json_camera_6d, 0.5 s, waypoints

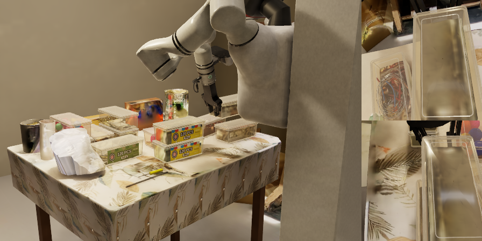R 257 -72 1511, -33 94 -1, -62 -20 76, 30. L 119 -37 1398, 20 74 64, 61 42 -67, 27. Camera 451, 0 -97 -26
{"right": {"position": [0.257, -0.072, 1.511], "rotation": [-0.715, -0.257, -0.650, -0.617, -0.204, 0.760], "gripper": 0.030}, "left": {"position": [0.119, -0.037, 1.398], "rotation": [0.770, -0.524, 0.364, 0.606, 0.423, -0.674], "gripper": 0.027}}

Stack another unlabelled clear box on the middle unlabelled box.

{"right": {"position": [0.273, -0.050, 1.516], "rotation": [-0.704, -0.284, -0.651, -0.620, -0.201, 0.758], "gripper": 0.030}, "left": {"position": [0.154, -0.021, 1.414], "rotation": [0.767, -0.546, 0.336, 0.601, 0.428, -0.676], "gripper": 0.028}}
